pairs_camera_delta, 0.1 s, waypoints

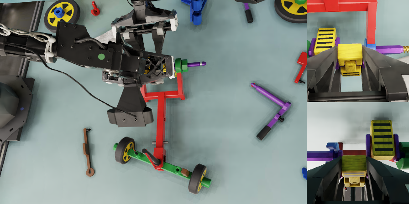R -6 -112 754, 19 84 51, 96 -6 -26, 27. L -12 -67 723, 27 3 96, -96 6 27, 27. Camera 707, -27 -36 -89

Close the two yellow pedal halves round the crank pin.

R: position x=+0 y=+0 z=+0 rotation rx=+0.3 ry=-0.1 rz=+0.0 grip=-12 | L: position x=+0 y=-6 z=+5 rotation rx=-0.3 ry=+0.0 rz=-0.4 grip=-12
